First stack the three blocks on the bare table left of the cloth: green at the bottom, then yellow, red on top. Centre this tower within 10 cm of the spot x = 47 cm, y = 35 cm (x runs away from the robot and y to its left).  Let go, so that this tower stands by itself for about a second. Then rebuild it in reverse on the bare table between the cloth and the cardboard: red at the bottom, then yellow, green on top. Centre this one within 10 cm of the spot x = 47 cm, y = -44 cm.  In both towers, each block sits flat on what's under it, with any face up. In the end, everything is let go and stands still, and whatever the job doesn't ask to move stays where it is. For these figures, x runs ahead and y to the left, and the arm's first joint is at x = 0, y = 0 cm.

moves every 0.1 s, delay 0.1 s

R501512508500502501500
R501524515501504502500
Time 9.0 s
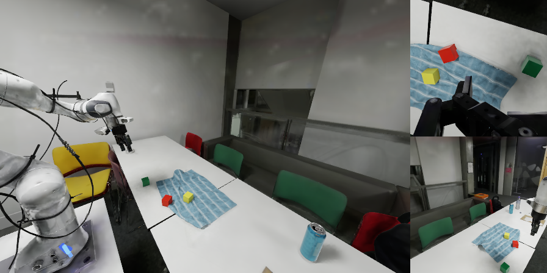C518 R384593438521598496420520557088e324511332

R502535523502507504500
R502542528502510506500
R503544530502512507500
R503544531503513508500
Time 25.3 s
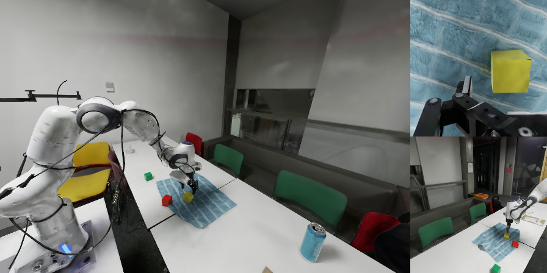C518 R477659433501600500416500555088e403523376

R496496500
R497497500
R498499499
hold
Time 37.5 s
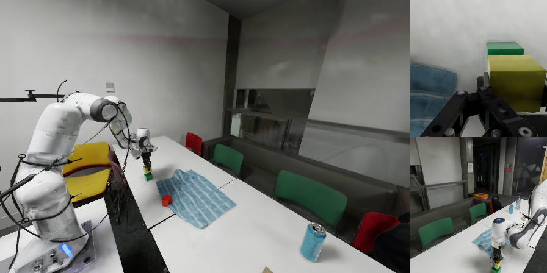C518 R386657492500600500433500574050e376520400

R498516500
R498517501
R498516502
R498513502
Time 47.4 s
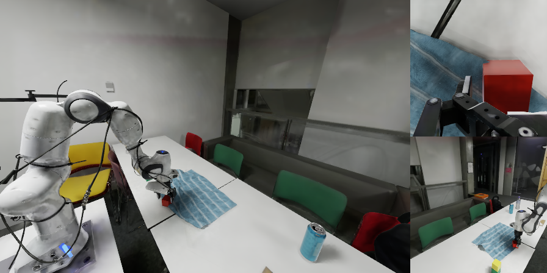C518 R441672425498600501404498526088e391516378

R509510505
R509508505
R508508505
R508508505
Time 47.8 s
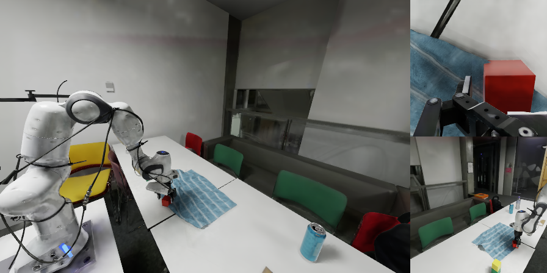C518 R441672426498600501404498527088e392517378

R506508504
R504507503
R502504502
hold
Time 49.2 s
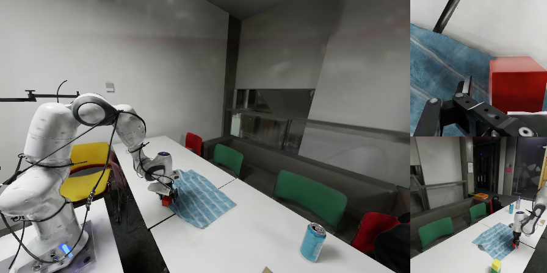C518 R443675427500600500404500528088e395519380

R499498499500500500460
R499498499500500500460
R499498498500500500460
R498498498500500500460
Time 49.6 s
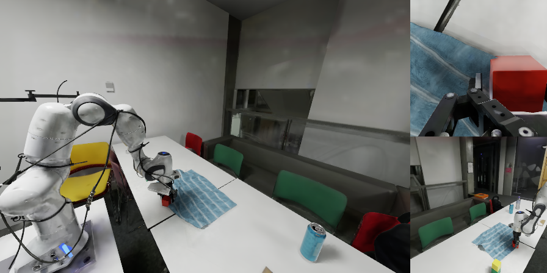C518 R444674427500600500404500528061e394519380

R498499498500500500460
R498499498500500500460
R499499499500500500460
R499485500500500500460
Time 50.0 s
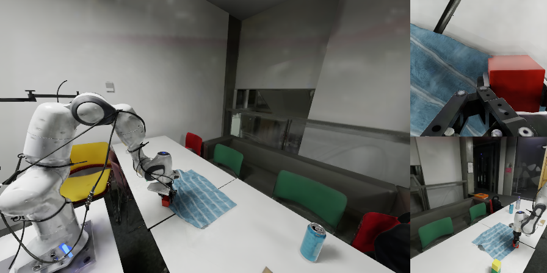C518 R443674427500600500404500528050e394518380

R500471500
R496459503500502500490
R492451505500504501490
R484452512500508502490
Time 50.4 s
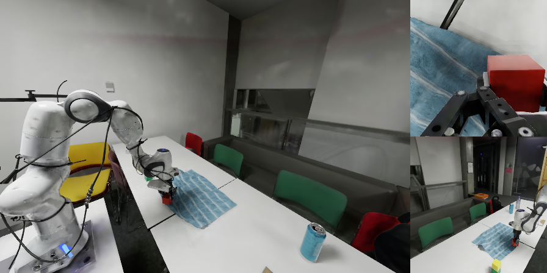C518 R444668428501600500404501528050e390515378

R478456517500510502490
R471466524500511502490
R467474530500511502490
R465480532500511502490
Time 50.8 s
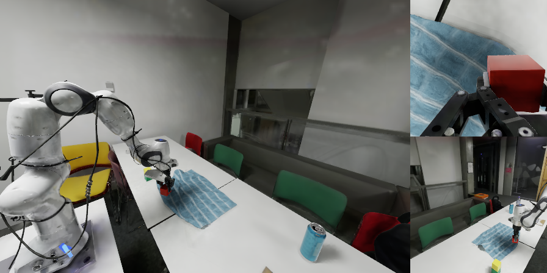C518 R439655433502600500407502536050e379510374

R464485535500511502490
R464488536500511502490
R466490536500510503490
R466490537500510503490
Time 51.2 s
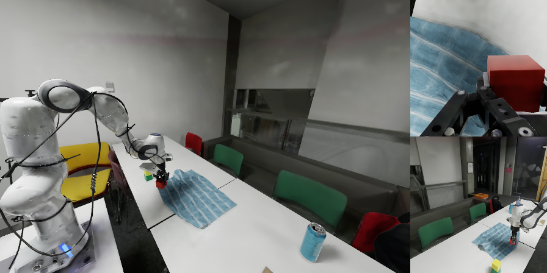C518 R429651442502600500411502545050e374508375

R467489539500510503490
R469489540500510503490
R469489542500511503490
R468489542500511503490
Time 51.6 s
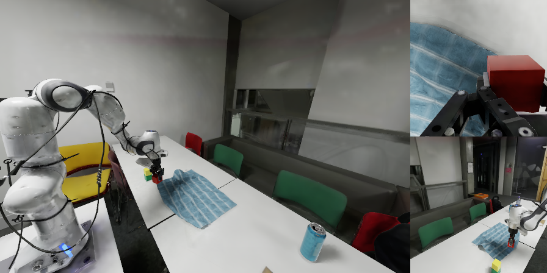C518 R420648452502600500415502553050e371508377

R469490542500510503490
R468491542500510503490
R468492543499510503490
R469493542499510503490
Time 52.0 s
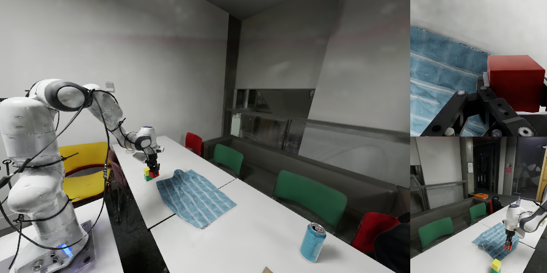C518 R411644462503600501421502561050e368508378

R469495543499511503490
R470496544499512503490
R470497544498511503490
R470498544498510503490
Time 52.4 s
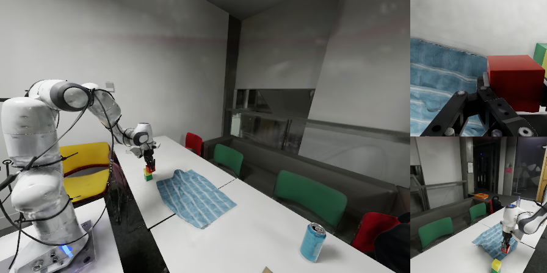C518 R401641473502600502428501569050e367508381

R479500535498507503490
R481502532498504503490
R484504530498502502490
R484504529498501502490
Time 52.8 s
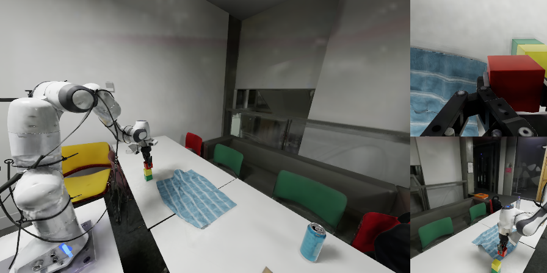C518 R394639481502600502432500574050e367509384

R486504525498501502490
R487507522498501503490
R490509520498501502490
R491510518498500502490
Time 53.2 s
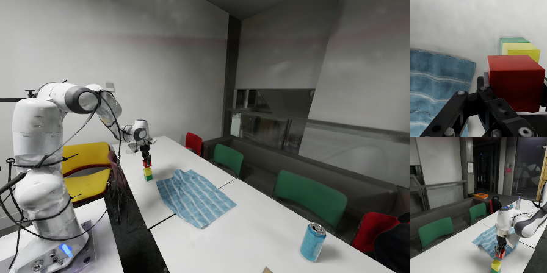C518 R390639486502600502433500574050e368511387

R491510517498500502490
R492510517498500502490
R492509517
R492509517
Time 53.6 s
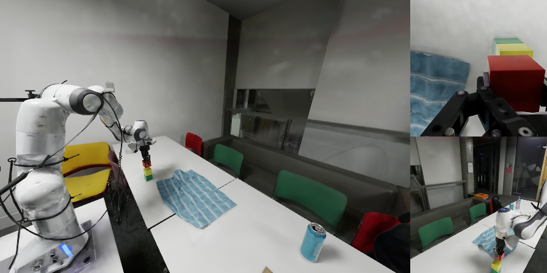C518 R388641488502600502433500574050e369512389

R493509515
R495508513
R497506511
R498505510
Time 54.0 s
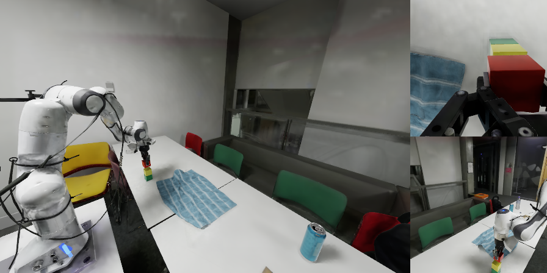C518 R386642490502600501433500574050e370513391

R499505509
R498505509
R498505508
R498504506
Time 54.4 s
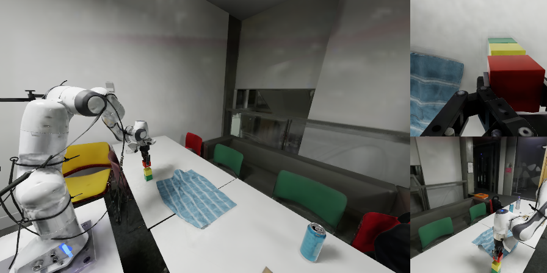C518 R386642491501600501433500574050e370514392

R499502504
hold
hold
R500498498
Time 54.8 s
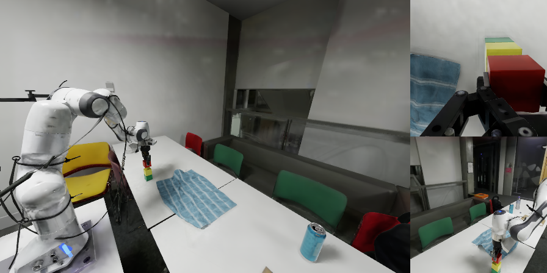C518 R386644493500600500433500574050e372515394

R500498498
R500498497
R500498497
R500498497
R500498497
R501498497
R501498497
R501499497
R500499497
R500500497
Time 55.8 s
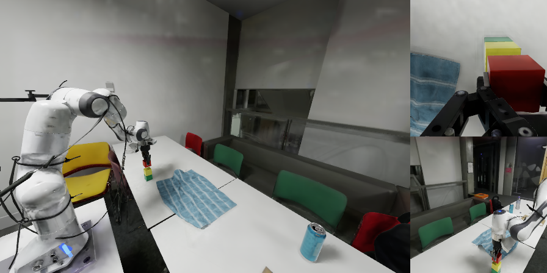C518 R386643493500600500433500574050e371515394

R500501497
hold
R500506499
R501510500
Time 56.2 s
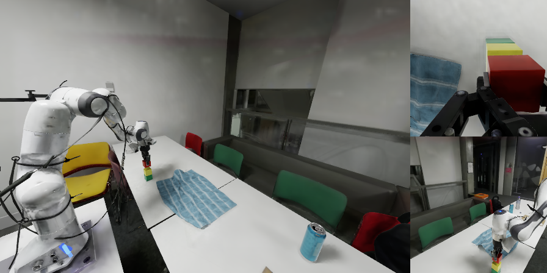C518 R386643492500600499433501574050e371515393

R501513501
R501514503
R501515505
R502517507
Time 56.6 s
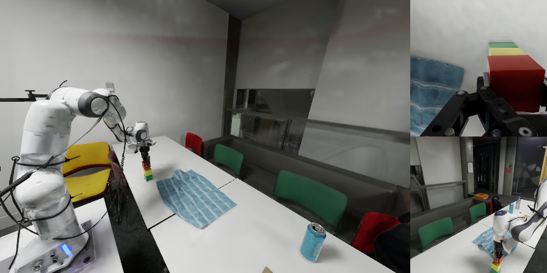C518 R386645490501600498433502574050e371515393

R502518507
R502517508
R502514508
R502510508
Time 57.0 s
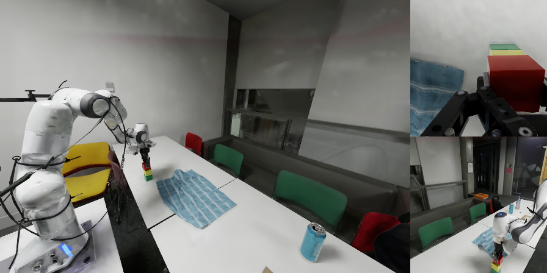C518 R386647490500600498433502574050e372515394

R502508508
R502507508
R501507507
R500505506
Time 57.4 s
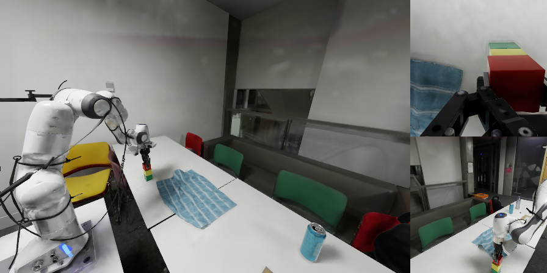C518 R386649491500600499433501574050e373516395

R500503505
R500500504
R500499503
R500499502
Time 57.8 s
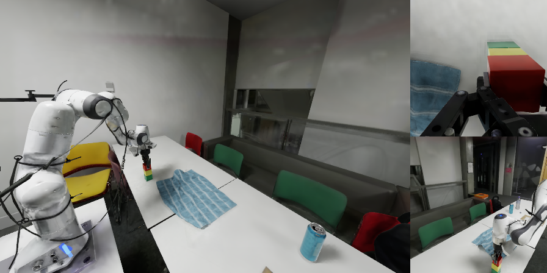C518 R386650491500600500433500574050e373517396

hold
hold
hold
hold
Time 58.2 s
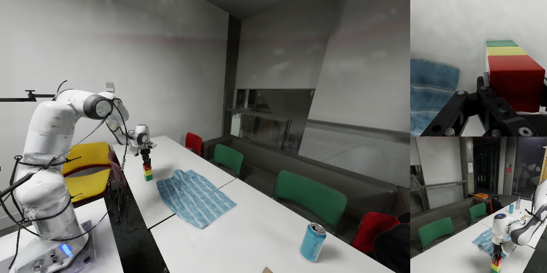C518 R386650492500600500433500574050e373517396

hold
R500499499499500500538
R500499499499500500538
R500499499499500500538
R500500499499500500531
